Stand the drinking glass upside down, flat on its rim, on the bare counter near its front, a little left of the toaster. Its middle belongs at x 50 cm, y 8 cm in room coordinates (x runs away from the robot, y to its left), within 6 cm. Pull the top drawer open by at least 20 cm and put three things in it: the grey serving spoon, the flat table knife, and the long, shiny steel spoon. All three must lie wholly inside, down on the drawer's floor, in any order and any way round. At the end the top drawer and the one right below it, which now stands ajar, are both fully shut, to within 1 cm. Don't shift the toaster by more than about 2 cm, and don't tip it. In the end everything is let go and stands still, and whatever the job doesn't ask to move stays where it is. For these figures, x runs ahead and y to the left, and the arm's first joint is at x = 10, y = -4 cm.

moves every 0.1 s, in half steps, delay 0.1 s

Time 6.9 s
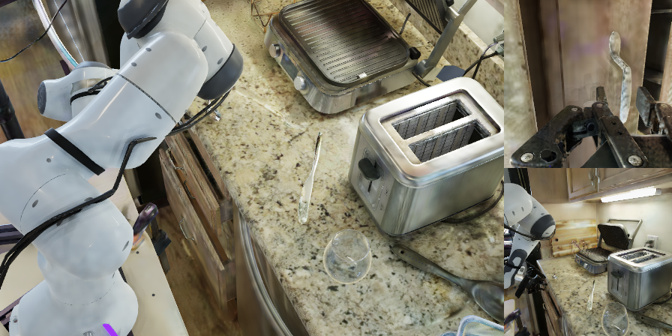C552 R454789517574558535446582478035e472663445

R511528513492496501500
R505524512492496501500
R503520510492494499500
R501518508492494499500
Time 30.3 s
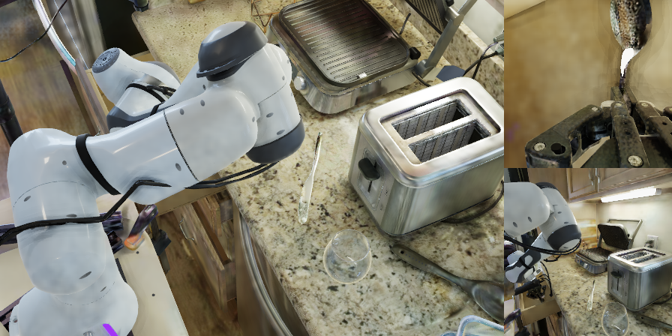C552 R454798492531595503405531490007e499667419

R498498498500500500514
R500500498500500500511
R496486496508514503511
R491474495514528505500
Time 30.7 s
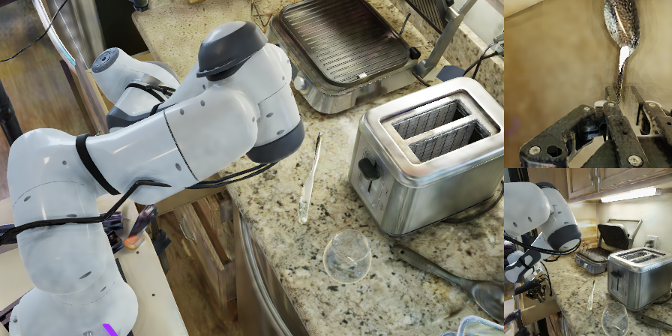C552 R453798492531595503405531490018e500667418

R489462493523542508500
R487456489527548510500
R489444485533546511500
R488434481537544513500
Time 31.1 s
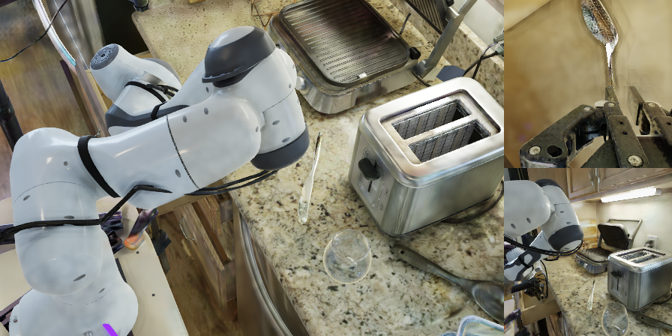C552 R451793492528596507404527509017e502665414

R491416473537520513500
R499402464537498513500
R506400459533478509500
R512402455529468505500
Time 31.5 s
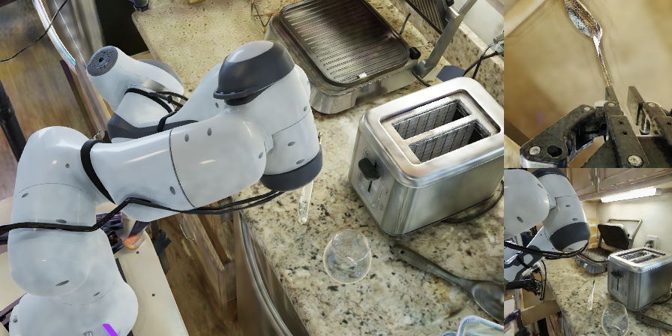C552 R449780490519595525403514519017e507660398

R516408454524458502500
R516410458524454500500
R524408460522452500500
R534406457522454500500
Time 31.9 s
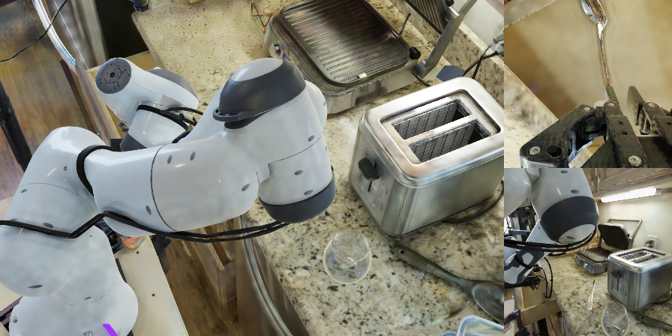C552 R449768485509591539400510501017e507651381

R556418455516466499500
R576432453510478497500
R588446454502486496500e428388442
R569464468498494496500e440404477
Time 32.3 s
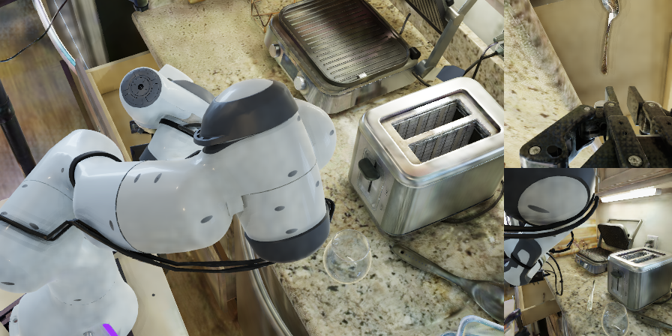C552 R455757479499587549402508483017e503642364

R574474471492502497500
R580480473488508497500
R594480471486512497500
R587480480488512497500
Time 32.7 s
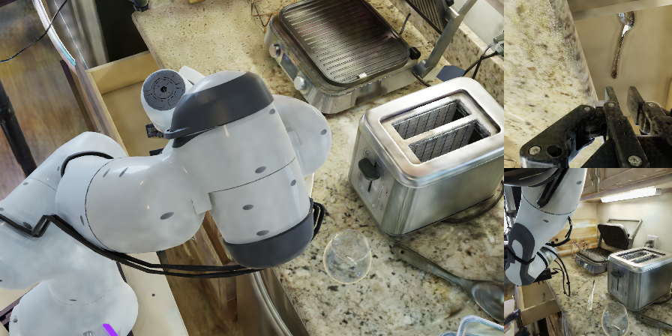C552 R464753473498588548402508481017e496632358

R597478479490514497500
R600478479492516497500
R612476478492518499500
R597478485494516499500e444436527
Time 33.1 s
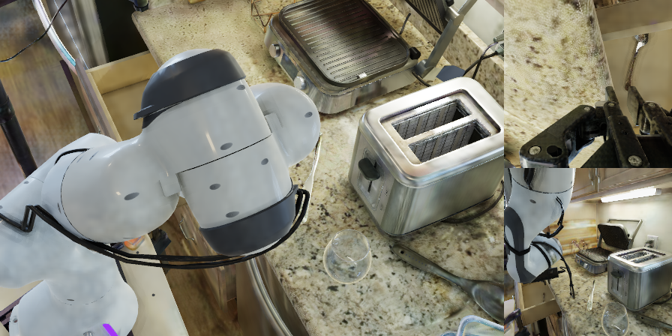C552 R474752468500590543401507485017e490624358

R601478481494516499500
R604480476494518499500
R616480471494520499500
R600480479496518498500
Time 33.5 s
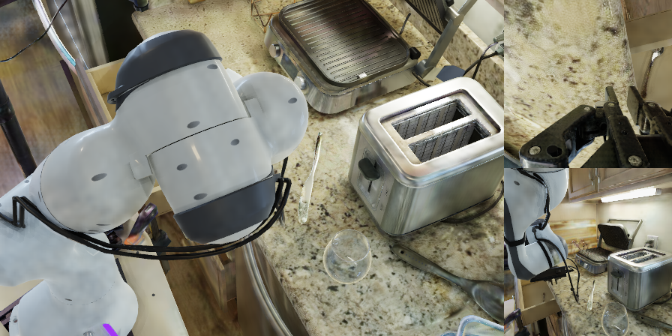C552 R484751464501592539401505491017e484619358

R602480477498518498500
R604480474500520500500
R612478472500522500500
R599478479502518500500
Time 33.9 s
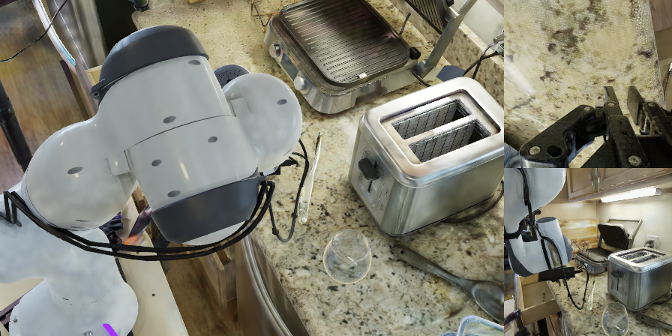C552 R495750458503593536400504498017e480616355

R600478479502520500500
R602480477502522502500
R606482476502522504500
R593482486504520504500
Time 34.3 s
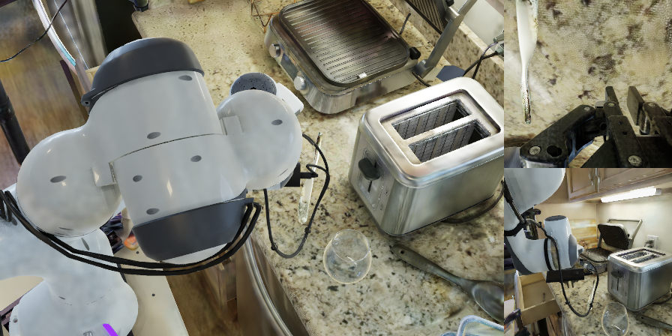C552 R506750451505594535400504506017e478616351

R585482490506518503500
R574482497507516505500
R570482500507514505500
R567482504507514505500
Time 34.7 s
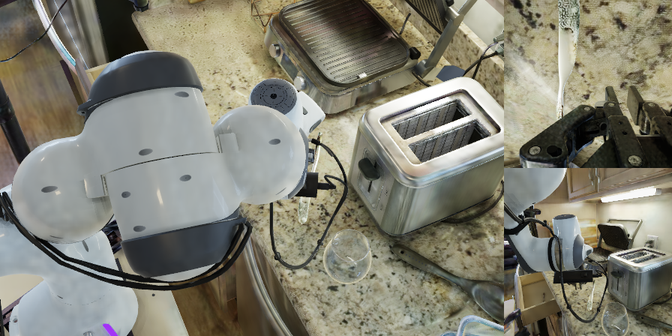C552 R515749446507594533401504512017e477617347

R561482507509512505500
R555482509509512505500
R549484512509510505500
R547484512509510505500
